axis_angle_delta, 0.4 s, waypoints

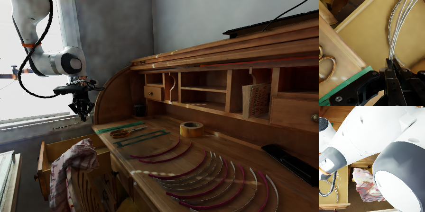R 359 285 103, 0 0 -100, -72 69 0, 5. Camera 195 -562 316, 60 77 -20, 79 -62 -4

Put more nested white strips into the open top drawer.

position: -2.3 1.3 -10.6; rotation: -0.05 -0.08 1.00 3.5; gripper: 0.0
